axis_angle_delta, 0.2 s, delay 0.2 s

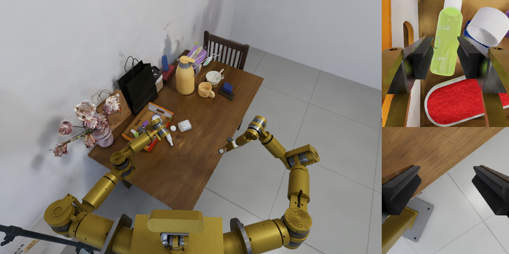R 496 -245 135, 25 18 -95, 42 -91 -6, 64. L 632 326 42, 25 43 -87, 86 -51 0, 30. Camera -124 -40 1334, 55 1 -83, 3 -100 1

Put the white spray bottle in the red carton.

right position: 0.0 0.0 0.0; gripper: 6.4
left position: 0.1 0.0 0.0; rotation: 0.50 -0.82 -0.28 0.2; gripper: 4.5
